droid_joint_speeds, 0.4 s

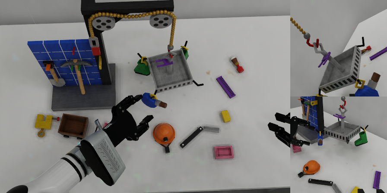R joints 6 59 31 88 13 25 -146, 305 -240 142, 56 59 -58, 72 -69 0, 22. L joints 2 -122 -70 -59 54 -34 167, 371 45 93, 67 -66 -34, -70 -40 -59, 49. Camera 102 53 794, 39 -2 -92, -6 -100 0

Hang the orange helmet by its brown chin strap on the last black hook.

[0.00, 0.00, 0.00, 0.00, 0.00, 0.00, 0.00, 0.65, 0.06, 0.15, 0.20, -0.13, -0.25, 0.08, 0.08, 0.21]
